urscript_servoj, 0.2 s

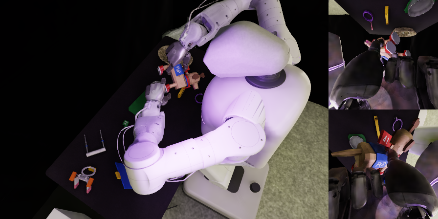R joints 132 -44 -36 118 -92 27 -1, 381 -101 248, 3 -21 -98, -74 -66 12, 57, tips -55 -62 202, -55 -135 202, -26 -77 96, -5 -81 91, 14 -87 80. L joints 104 -52 -40 111 -94 -39 7, 379 15 214, 7 -70 -71, 74 -44 51, 52, tips -47 65 199, -47 126 199, -22 72 103, -2 75 100, 16 82 87. Camera 62 534 1045, 27 -43 -86, -85 -53 0
servoj([2.2971, -0.7726, -0.6306, 2.0522, -1.5994, 0.4708, -0.0221]) # right
rq_move(99) # right
set_thumb([-0.055, -0.062, 0.202]) # right
set_index([-0.055, -0.135, 0.202]) # right
set_middle([-0.026, -0.077, 0.096]) # right
set_ring([-0.005, -0.081, 0.091]) # right
set_little([0.014, -0.087, 0.080]) # right
servoj([1.8133, -0.9066, -0.7018, 1.9360, -1.6341, -0.6808, 0.1139]) # left
rq_move(113) # left
set_thumb([-0.047, 0.065, 0.199]) # left
set_index([-0.047, 0.126, 0.199]) # left
set_middle([-0.022, 0.072, 0.103]) # left
set_ring([-0.002, 0.075, 0.100]) # left
set_little([0.016, 0.082, 0.087]) # left

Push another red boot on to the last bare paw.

rq_move(143) # right
set_thumb([-0.055, -0.061, 0.202]) # right
servoj([1.8217, -0.9199, -0.7040, 1.9458, -1.6328, -0.6731, 0.1176]) # left
rq_move(106) # left
set_thumb([-0.047, 0.066, 0.199]) # left
set_index([-0.046, 0.126, 0.199]) # left
